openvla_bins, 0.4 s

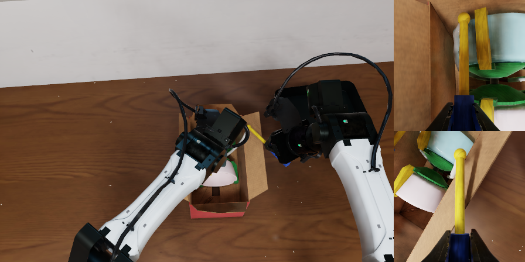R 176 33 752, -41 14 90, 83 -35 43, 14. L 12 44 808, -7 -4 100, 99 7 7, 14. Camera 896, -1 -47 -88

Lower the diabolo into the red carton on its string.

128 128 128 128 128 128 0 129 130 136 128 128 127 0
